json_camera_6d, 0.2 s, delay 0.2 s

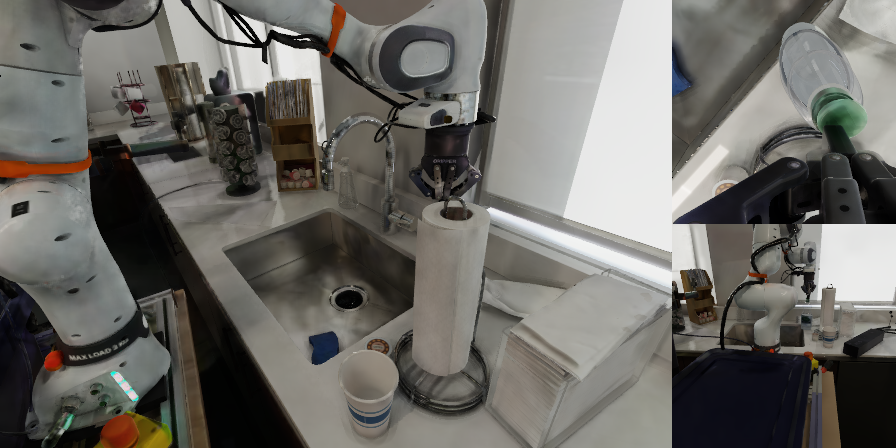R 201 -27 657, 6 88 47, 97 7 -25, 1. Camera 550, -8 -87 -48
{"arm": {"position": [0.201, -0.027, 0.657], "rotation": [0.250, -0.467, 0.848, 0.966, 0.066, -0.248], "gripper": 0.001}}

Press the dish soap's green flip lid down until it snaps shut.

{"arm": {"position": [0.205, -0.020, 0.666], "rotation": [0.259, -0.481, 0.838, 0.963, 0.060, -0.263], "gripper": 0.000}}
